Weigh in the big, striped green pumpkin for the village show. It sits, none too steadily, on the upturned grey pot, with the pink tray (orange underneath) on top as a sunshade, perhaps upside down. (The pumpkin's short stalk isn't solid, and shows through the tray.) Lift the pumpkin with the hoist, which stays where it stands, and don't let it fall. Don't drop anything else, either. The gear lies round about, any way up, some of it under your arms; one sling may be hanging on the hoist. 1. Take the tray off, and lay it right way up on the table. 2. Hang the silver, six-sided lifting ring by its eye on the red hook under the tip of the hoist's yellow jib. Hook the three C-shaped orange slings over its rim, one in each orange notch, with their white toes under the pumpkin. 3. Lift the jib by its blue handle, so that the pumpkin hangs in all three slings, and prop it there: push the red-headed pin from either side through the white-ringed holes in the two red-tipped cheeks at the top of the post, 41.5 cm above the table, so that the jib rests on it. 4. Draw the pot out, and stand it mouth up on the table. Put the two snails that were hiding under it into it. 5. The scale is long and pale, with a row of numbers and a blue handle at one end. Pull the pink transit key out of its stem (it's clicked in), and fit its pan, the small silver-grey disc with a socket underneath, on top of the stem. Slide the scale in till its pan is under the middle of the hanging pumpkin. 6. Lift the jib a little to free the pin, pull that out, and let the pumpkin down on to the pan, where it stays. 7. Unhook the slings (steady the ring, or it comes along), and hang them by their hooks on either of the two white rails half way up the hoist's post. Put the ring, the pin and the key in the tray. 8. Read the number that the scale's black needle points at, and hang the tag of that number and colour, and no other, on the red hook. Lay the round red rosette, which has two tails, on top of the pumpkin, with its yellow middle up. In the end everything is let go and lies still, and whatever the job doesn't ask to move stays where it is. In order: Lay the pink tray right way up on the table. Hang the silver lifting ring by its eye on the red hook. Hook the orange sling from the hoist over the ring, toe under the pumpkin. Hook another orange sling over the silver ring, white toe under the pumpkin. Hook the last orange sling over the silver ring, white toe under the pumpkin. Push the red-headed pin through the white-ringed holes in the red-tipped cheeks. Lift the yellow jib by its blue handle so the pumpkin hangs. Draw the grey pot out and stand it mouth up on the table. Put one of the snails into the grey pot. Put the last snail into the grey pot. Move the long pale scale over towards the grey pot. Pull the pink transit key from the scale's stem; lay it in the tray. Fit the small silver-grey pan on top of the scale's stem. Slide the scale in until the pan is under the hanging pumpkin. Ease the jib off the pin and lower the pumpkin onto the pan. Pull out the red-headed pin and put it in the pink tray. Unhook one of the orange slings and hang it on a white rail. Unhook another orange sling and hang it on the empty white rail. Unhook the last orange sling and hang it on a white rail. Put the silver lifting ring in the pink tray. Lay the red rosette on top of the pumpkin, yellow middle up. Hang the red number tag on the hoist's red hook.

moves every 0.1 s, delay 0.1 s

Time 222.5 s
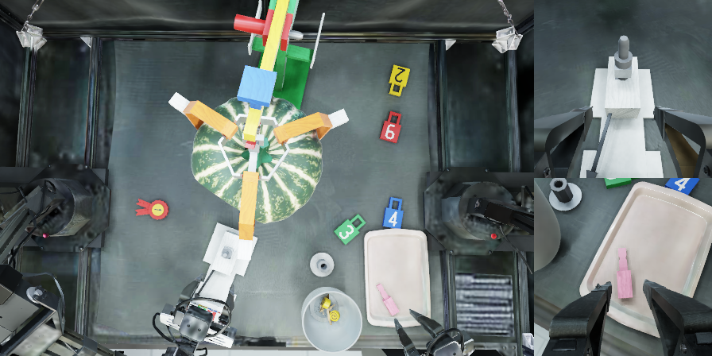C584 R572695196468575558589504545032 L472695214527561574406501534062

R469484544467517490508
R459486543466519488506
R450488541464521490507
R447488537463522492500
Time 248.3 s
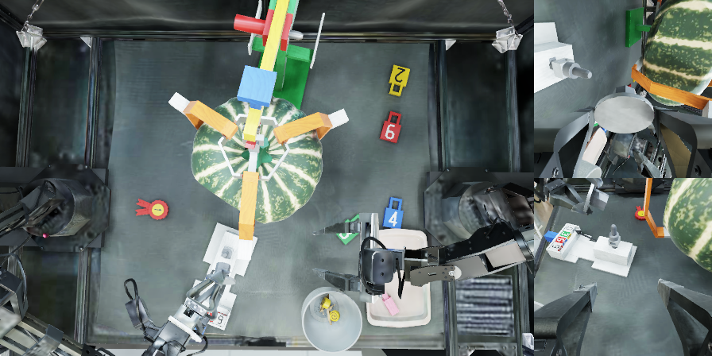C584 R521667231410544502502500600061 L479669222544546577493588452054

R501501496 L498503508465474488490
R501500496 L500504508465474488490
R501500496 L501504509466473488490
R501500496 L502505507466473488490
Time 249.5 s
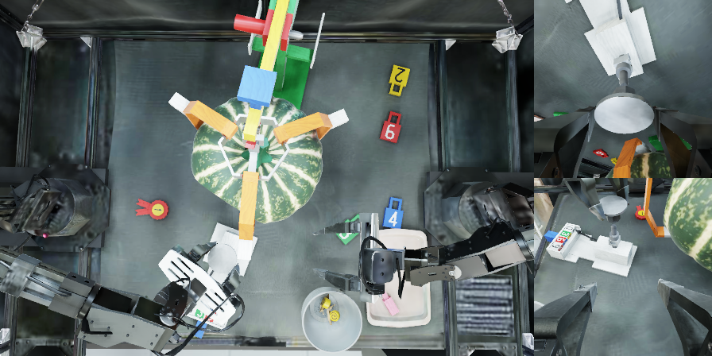C584 R521667231410544502502500600061 L479676229524593527574500433054

R501500496
R501500496 L502500501
R501500496 L503500500
R501501497 L503501500
R501501496 L503500500
R501499496 L503501500
R501500496 L503501500
R501500497 L503501501
R501500496 L503500501
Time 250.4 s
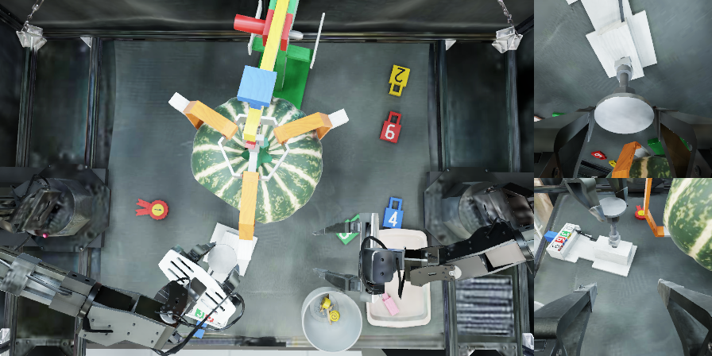C584 R521667231410544502502500600061 L478677229523594526575500434054

R501500496 L502500501
R501500496
R501500496
R501500496
R501500496
R501500496
R501500496
R501499497
hold
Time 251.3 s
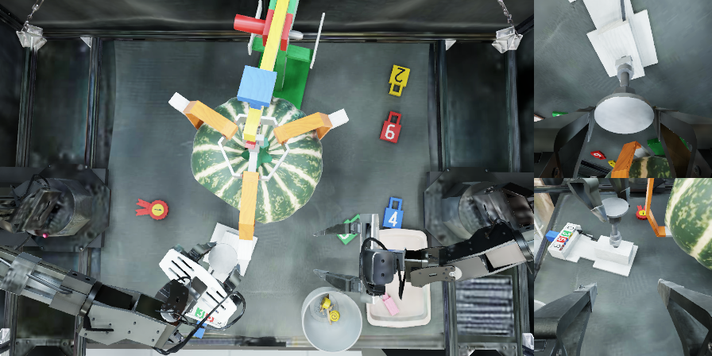C584 R521667231410544501502500600061 L479677229524594526576499435054

hold
hold
hold
L499505500
L498509502499500500490
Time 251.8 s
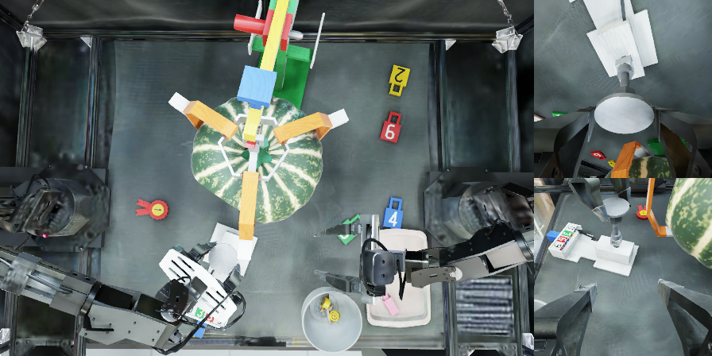C584 R521667231410544501502500600061 L479677229524594525576499435054

L497512502
L496514503
L495515502
L496516501
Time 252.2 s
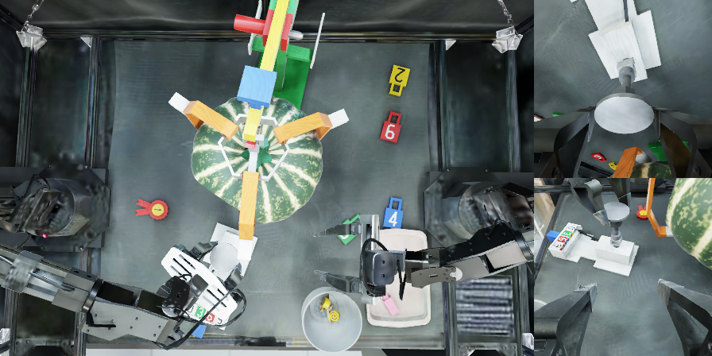C584 R521667231410544501502500600061 L479679229525594524576496435054

L497515502
L496514502501500503490
L496515501
L496516502
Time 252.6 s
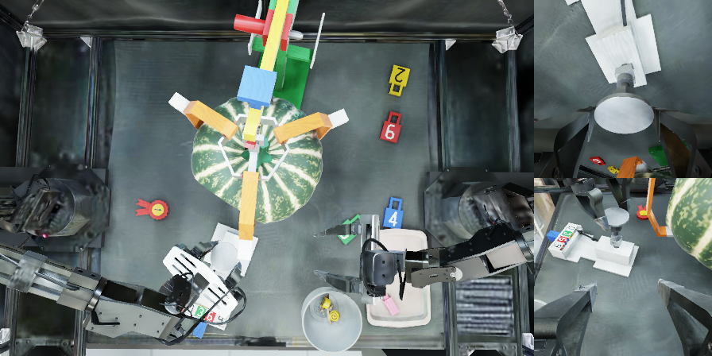C584 R521667231410544501502500600061 L479682229524594524576497435054

L496513502
L496512502
L496513503
L496513502
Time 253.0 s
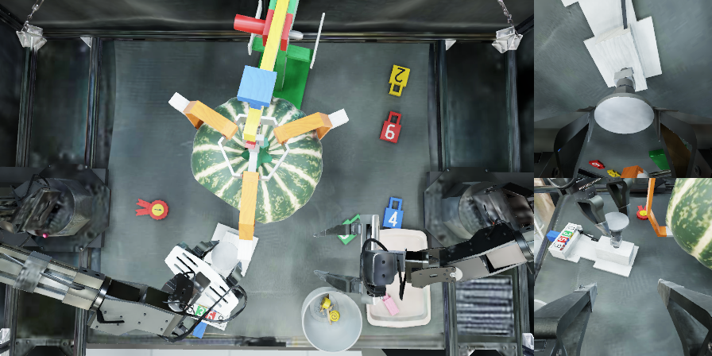C584 R521667231410544501502500600061 L479685229524594524576497435054

L497507501501501500490
L498501500
L498501499
L498501500
